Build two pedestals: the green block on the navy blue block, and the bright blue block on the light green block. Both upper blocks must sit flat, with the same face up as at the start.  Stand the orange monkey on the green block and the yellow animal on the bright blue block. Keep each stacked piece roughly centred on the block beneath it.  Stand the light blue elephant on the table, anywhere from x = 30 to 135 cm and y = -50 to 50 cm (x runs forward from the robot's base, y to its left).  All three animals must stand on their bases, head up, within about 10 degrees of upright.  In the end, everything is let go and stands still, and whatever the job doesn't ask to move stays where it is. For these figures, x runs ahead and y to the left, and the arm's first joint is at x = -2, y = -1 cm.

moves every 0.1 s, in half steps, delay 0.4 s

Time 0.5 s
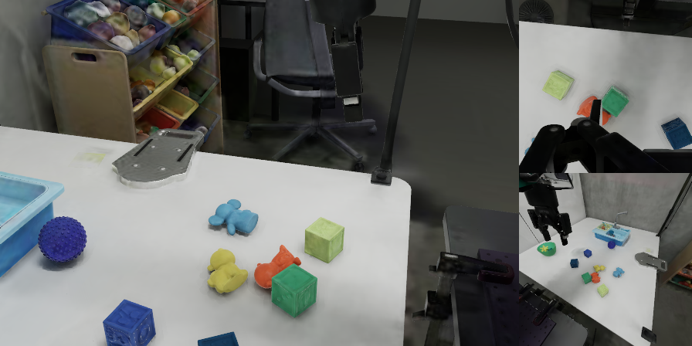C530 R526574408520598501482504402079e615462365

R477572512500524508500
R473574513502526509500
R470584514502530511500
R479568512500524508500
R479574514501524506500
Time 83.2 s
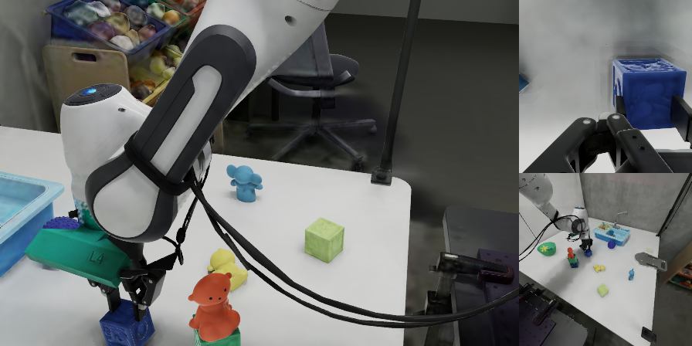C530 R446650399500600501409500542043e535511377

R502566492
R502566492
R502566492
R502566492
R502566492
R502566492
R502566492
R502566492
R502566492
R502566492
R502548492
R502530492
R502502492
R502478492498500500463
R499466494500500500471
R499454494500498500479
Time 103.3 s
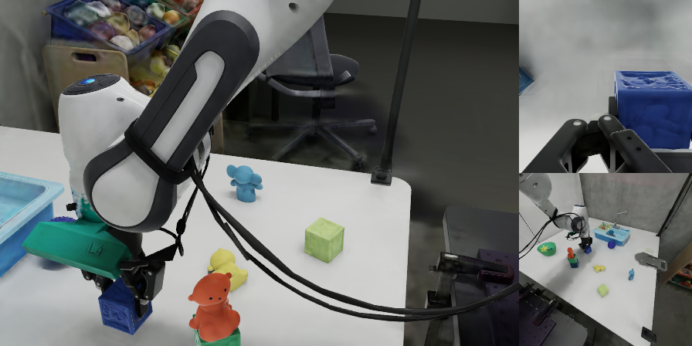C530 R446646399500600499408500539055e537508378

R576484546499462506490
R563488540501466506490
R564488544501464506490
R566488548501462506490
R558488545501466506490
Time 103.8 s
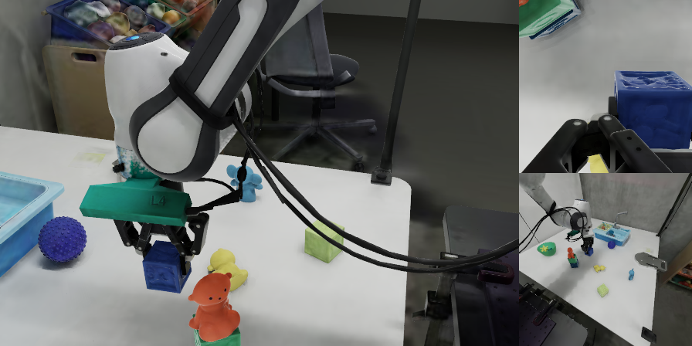C530 R462637410503600499402503520055e546496383

R561486549500466508490
R565486552500464508490
R556486546500466508490
R561486549501466506490
R563484552501462506490
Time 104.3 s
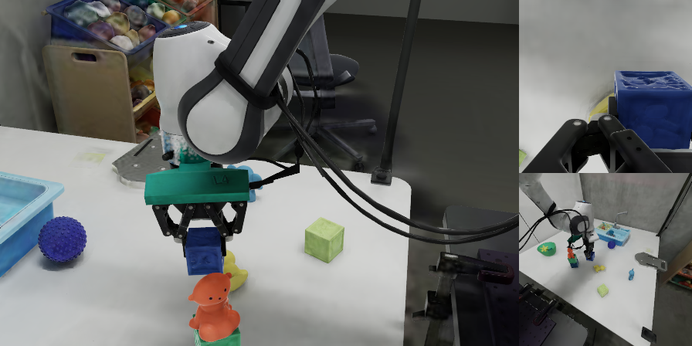C530 R477636419503600499400503495055e553489389

R554486546501466506490
R557486551502466509490
R560484553502464509490
R553486548503466507490
R559486551503464507490
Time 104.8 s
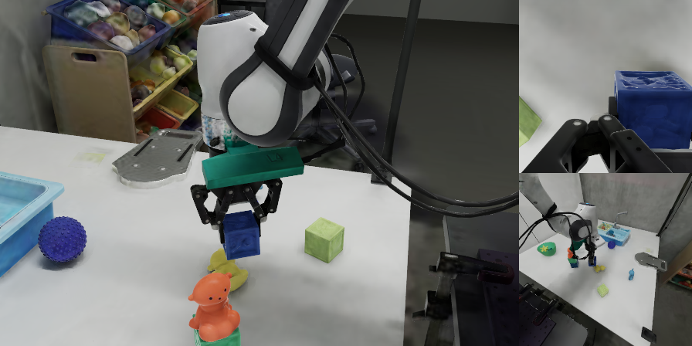C530 R490635427504600498404503472055e560485394

R560486553503462507490
R553488550502466509490
R556488555502466509490
R560490557503464507490
R553492552503468507490
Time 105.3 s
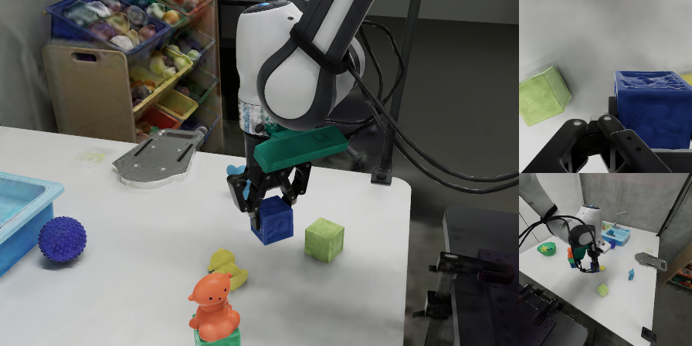C530 R503633435504600498413502451055e568482398

R554496554503468507490
R556500557503466507490
R546502553505470507490
R539514549505478507490
R530522541505486507490
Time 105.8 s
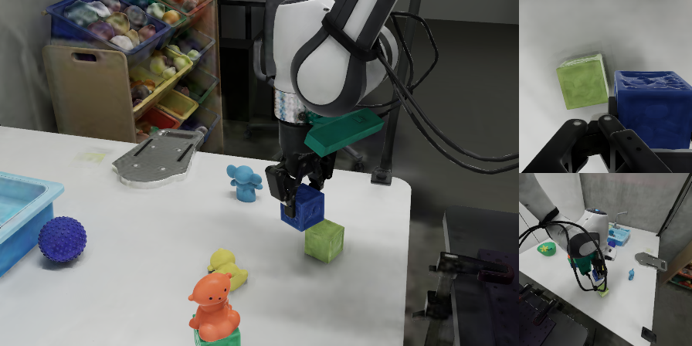C530 R517633444504600497425501434055e575480401

R521528535505490507490
R508526530505494507490
R497534526505496507490
R489538524503498507490
R487540524503500507490
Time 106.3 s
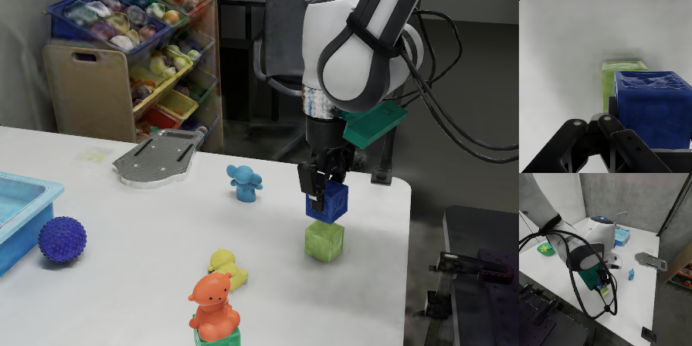C530 R527635450504600497436500424055e579480405

R486538526505500507490e475530523
R486536530505500507490e475528521
R486534530505502505490
R480532527505502505490
R478532526505502505490
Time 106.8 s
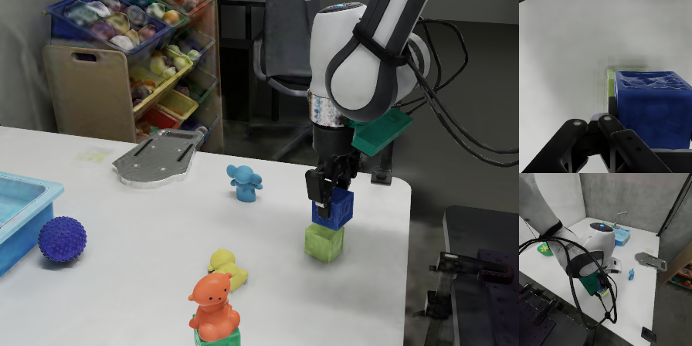C530 R528639449503600497437499422055e578481407

R476526526505502505490
R478522526505504505490
R478516528505504505490
R478514528505504507490
R478512528505504507490
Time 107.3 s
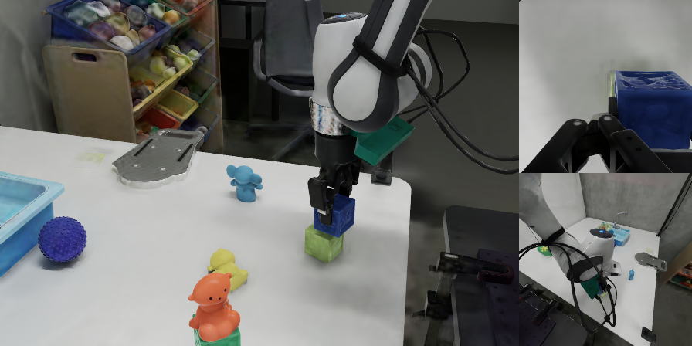C530 R529642450504600497438500422055e577483408

R480514527503504505490
R483514521
R487512514
R492508507
R498502502
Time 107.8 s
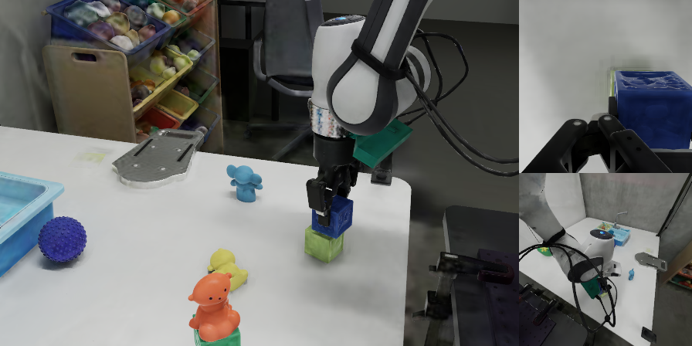C530 R528643451502600498437500422055e576484409

hold
R502494498
R502496498
R502496498
R502496498
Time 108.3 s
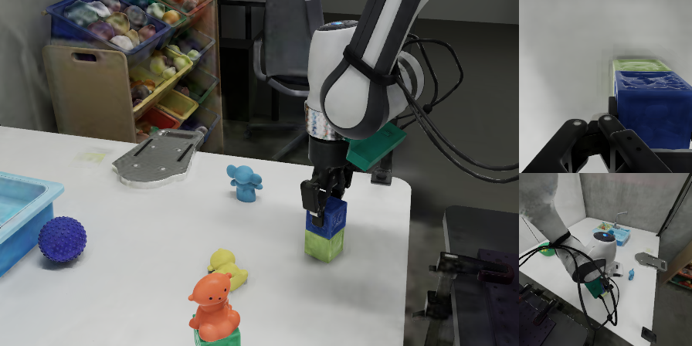C530 R526645453501600498437500423055e574486410

R502496498
R502496498
R502496498
R502496498
R502496498
R502496498
R502496498
R502496498
R502496498
R502496498
R503498496
R505498497
R505498497
R503500496
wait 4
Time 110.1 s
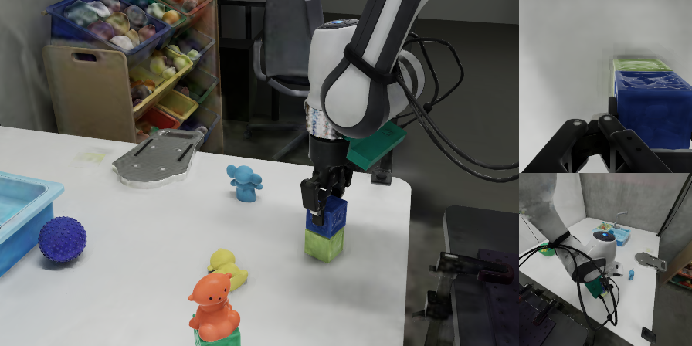C530 R526644453501600499437500422055e574486410

R500500500500500500525
R500500500500500500525
R500500500500500500525
R500500500500500500518
R500500500500500500509
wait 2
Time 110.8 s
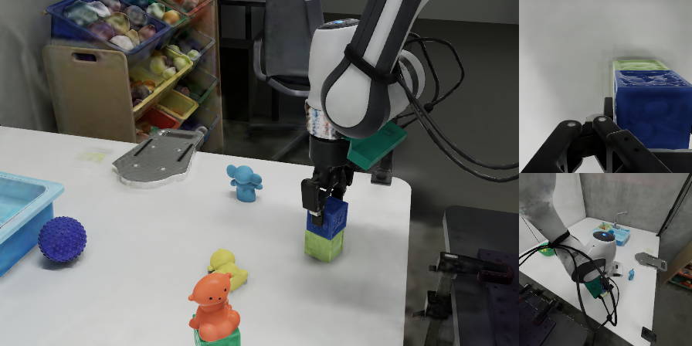C530 R527644453501600499437500422066e574486410

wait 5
R500476500
R500454500
R478424499
R456404495496500499500
R429422489490502498500
R410450490487502495500
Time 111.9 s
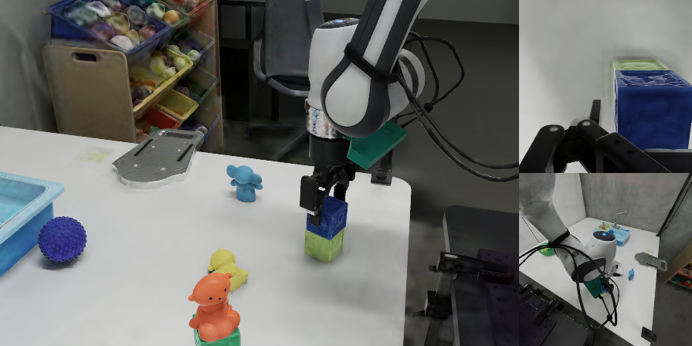C530 R527643453502600499437500422080e575484409

R399480495483502492500
R392508498481504492500
R385528501481506492500
R381544502480506490500
R379554501480508490500
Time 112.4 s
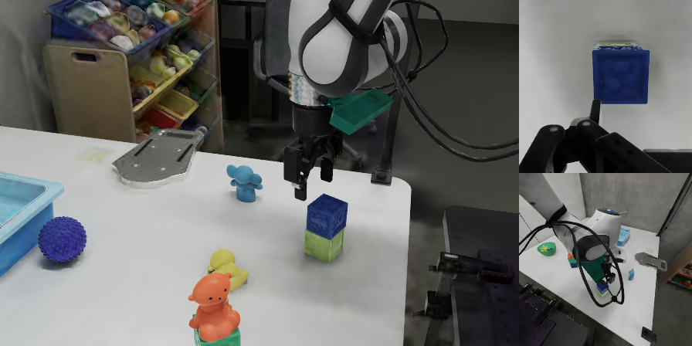C530 R517629451505600494437498422080e576481404

R377556501480508490500
R377558503480510490500
R383560502482510490500
R393560504484510490500
R407560505486510491500
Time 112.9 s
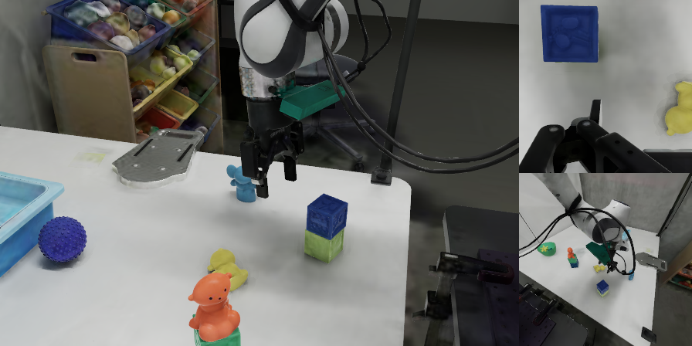C530 R502629449510598483438493422080e569487407

R419556506487510493500
R433550507491508494500
R446548505493508496500
R456546503496508497500
R465544503496510497500
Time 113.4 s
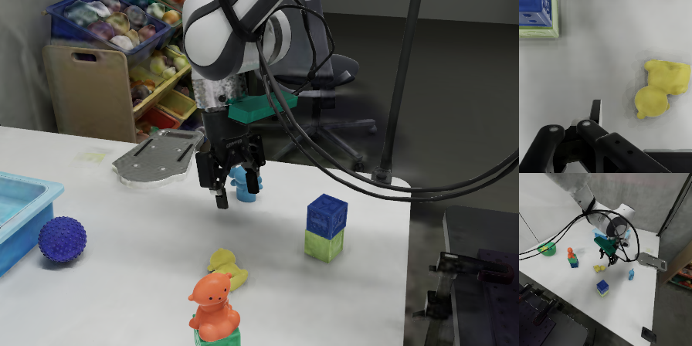C530 R485634447516595472436488424080e559502413

R469542502499510496500
R471542500499510496500
R471542500499508496500
R474540499498508498500
R477536501500508498500
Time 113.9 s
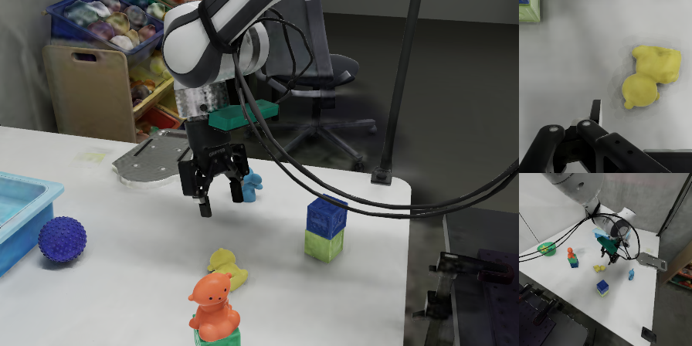C530 R480638447517594469436487424080e555510415

R483532503500508498500
R485528505500508498500
R487526505500508498500
R487524503500508498500
R487524503500508498500
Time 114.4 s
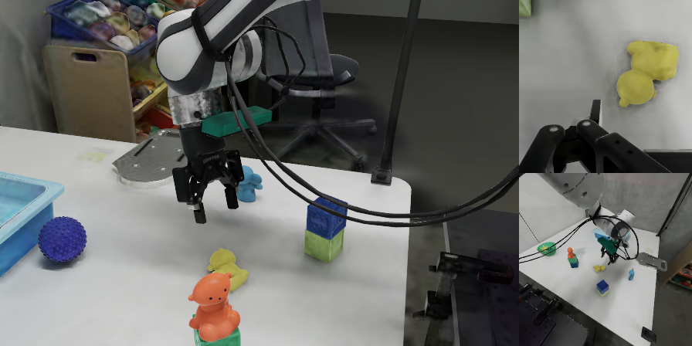C530 R478641446518593468436486424080e553513415

R489524502500508498500
R491518502
R493510503
R496502501
R500496502
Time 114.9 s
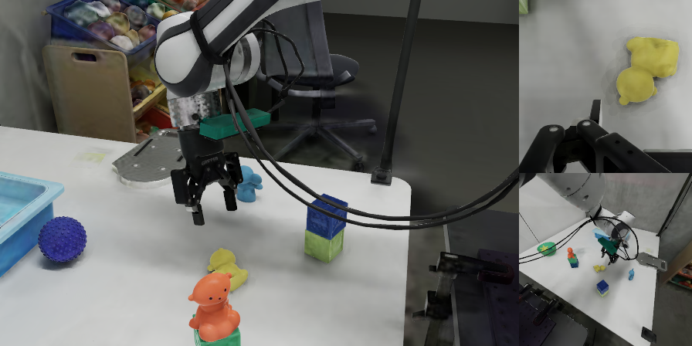C530 R477643446517593468434486426080e552515416

R502494500
R504494501
R504496499
R504496499
R504496499
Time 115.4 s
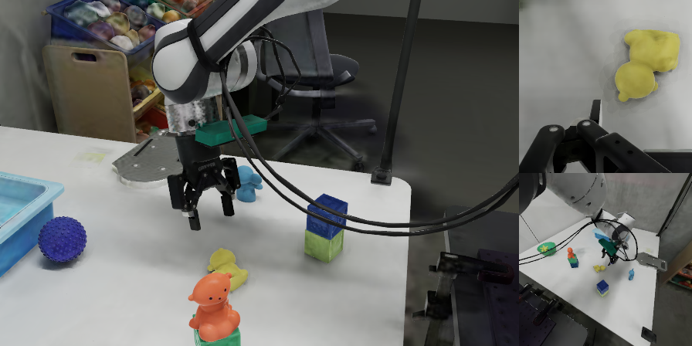C530 R475644447517593467433487427080e551518416

R504496499
R504496499
R504496499
R504496499
R504496499
R504496499
R504498499
R504498499
R504500499
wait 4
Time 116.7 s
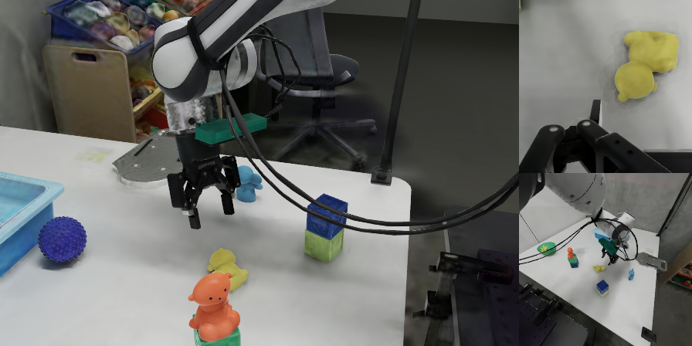C530 R476644447517593467433487427080e552517416

hold
R505522497
R508542489
R511562484
R507570485
R504564493
R499558496
R496552499
